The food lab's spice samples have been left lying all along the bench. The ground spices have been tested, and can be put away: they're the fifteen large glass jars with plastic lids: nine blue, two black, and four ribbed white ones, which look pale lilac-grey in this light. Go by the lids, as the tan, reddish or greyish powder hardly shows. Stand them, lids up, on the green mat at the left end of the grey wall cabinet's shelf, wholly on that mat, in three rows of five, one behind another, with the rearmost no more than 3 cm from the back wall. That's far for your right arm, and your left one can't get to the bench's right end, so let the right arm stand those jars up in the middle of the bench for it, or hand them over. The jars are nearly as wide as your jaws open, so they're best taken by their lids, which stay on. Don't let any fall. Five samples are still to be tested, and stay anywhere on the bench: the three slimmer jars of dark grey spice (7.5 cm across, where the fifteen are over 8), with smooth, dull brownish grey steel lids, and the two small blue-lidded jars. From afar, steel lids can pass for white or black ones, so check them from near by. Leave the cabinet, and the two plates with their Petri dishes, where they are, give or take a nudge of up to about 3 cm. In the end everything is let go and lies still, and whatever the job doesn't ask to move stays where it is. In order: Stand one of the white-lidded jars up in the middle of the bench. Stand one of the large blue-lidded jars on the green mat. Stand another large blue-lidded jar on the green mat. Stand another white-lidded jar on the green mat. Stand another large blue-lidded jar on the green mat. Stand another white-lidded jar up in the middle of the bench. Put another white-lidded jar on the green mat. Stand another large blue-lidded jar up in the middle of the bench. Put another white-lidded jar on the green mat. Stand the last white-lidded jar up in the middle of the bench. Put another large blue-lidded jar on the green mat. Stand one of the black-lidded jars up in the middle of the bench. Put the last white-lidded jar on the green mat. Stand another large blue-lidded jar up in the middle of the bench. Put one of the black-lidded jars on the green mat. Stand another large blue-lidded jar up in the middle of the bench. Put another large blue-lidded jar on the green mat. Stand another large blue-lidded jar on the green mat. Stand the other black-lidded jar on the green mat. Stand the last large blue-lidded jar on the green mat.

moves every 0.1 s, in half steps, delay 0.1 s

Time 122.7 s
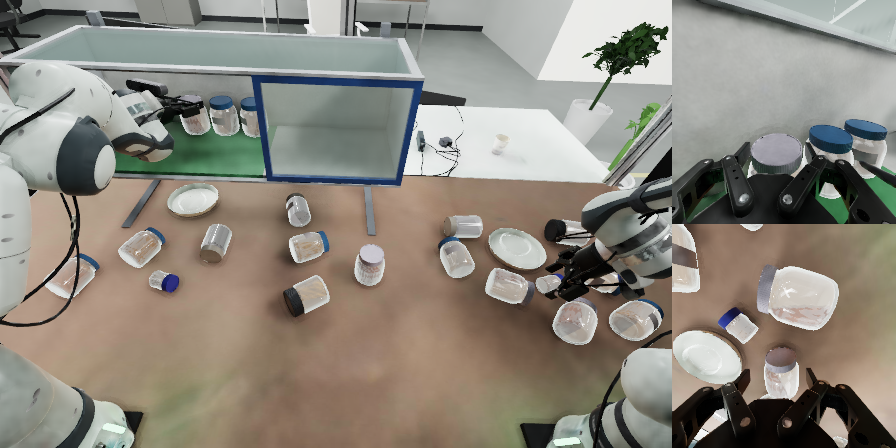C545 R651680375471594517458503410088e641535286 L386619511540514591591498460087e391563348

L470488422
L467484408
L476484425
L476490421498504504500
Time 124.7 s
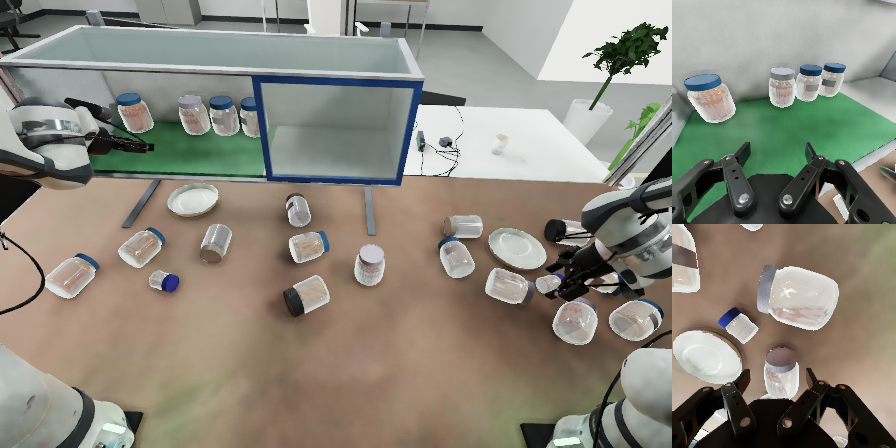C545 R651680375471594517458503410088e641535286 L362632456534558574592497460087e376539313

L467510448484496507500
L465512446482496507500
L463516442480496509500
L456524434477494511500
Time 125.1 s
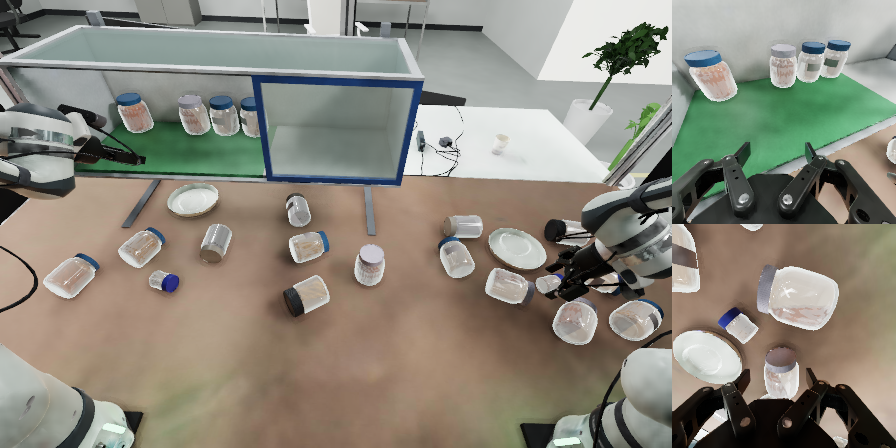C545 R651680375471594517458503410088e641535286 L358637448531567568592497461087e374538308

L463512452484494507500
L461514452484494507500
L455520448480494509500
L447530439477494511500
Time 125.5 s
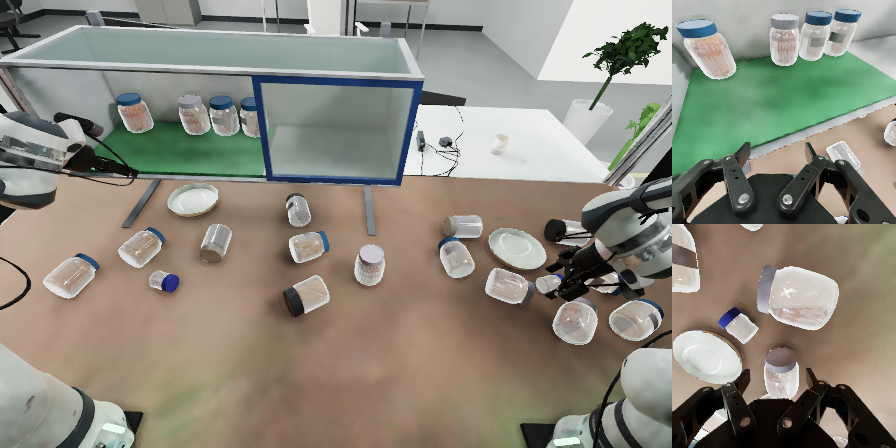C545 R651680375471594517458503410088e641535286 L354642439526576560593498462087e372537304

L454516456484494507500
L452520457482492507500
L447526453480492509500
L443534447475492511500
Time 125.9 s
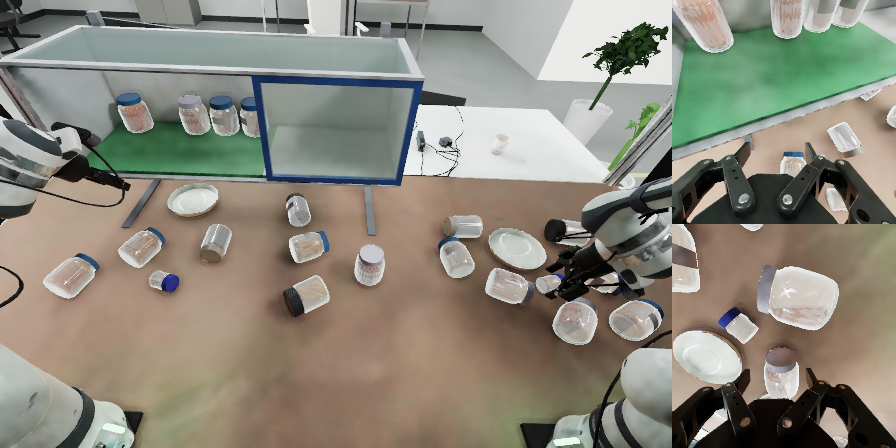C545 R651680375471594517458503410088e641535286 L349649430521584550593499464087e370537302

L439540445473492512500
L439542443469492512500
L443540451470492510500
L439546453466492510500
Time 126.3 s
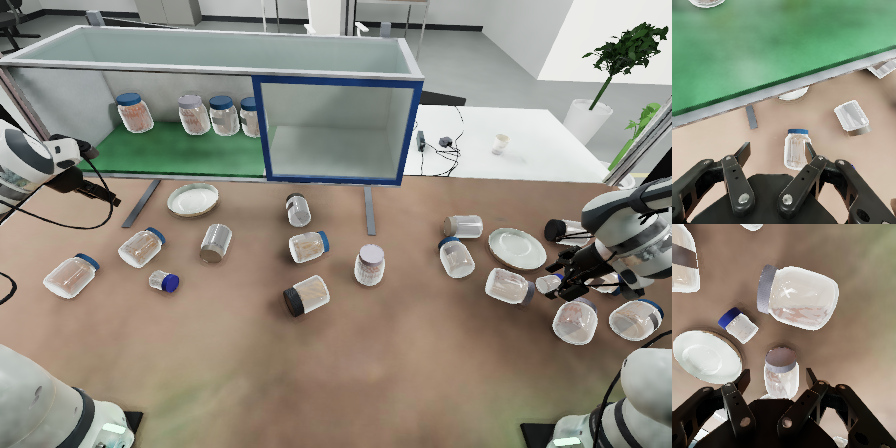C545 R651680375471594517458503410088e641535286 L342656421514592538594500466087e369537302

L435554453465492512500
L434554460465492514500
L428560462463492514500
L424564464461490516500
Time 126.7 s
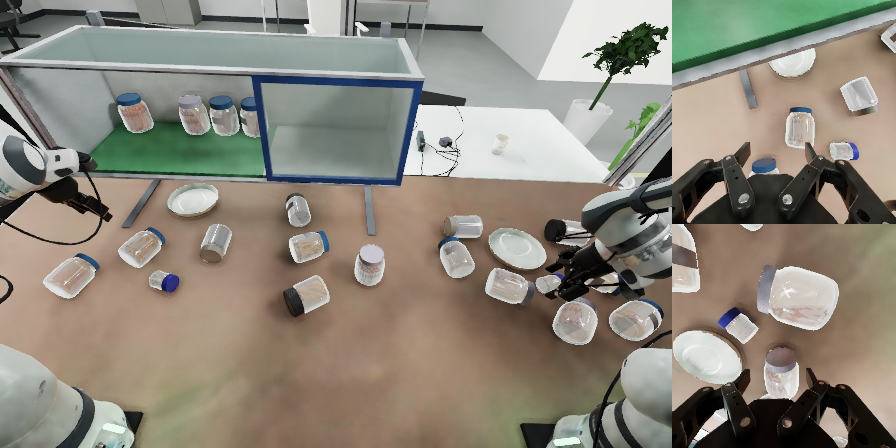C545 R651680375471594517458503410088e641535286 L337664411509597523594499466087e370537304

L424556472463490516500
L423552478465492516500
L425544484469492516500
L427538486471492514500
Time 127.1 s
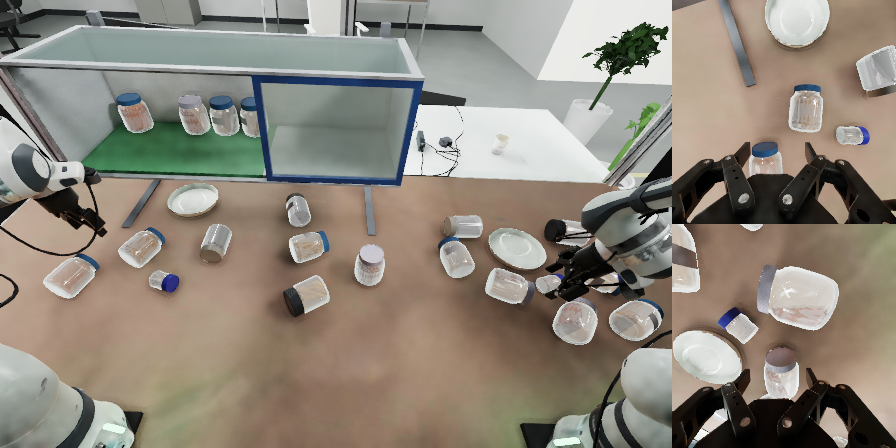C545 R651680375471594517458503410088e641535286 L332673405503600506595499468087e371539312

L431532490475492513500
L440522495479492511500
L444518497481492511500
L448512499482494509500
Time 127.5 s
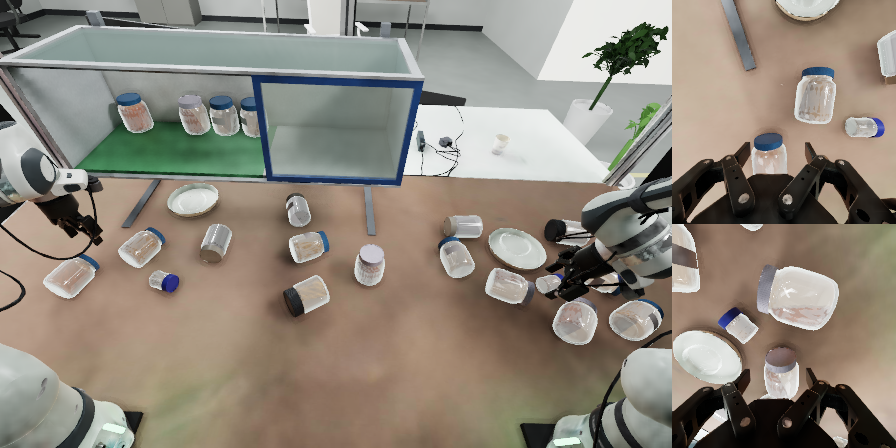C545 R651680375471594517458503410088e641535286 L328677402500600498595499469087e373541317

L448510499484494509500
L448510499486494509500
L448510499486494509500
L450512497484492509500
